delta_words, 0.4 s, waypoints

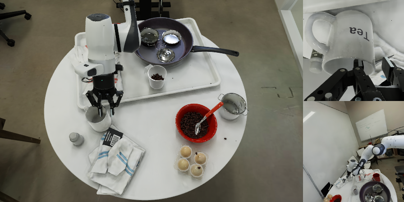R -167 683 299, -2 80 -59, 100 2 -1, 34. Camera 769, 1 89 46, 100 -1 0

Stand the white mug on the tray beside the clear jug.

R down 5 near 8 tipnear 1 ccw 1 tipleft 1 open 1
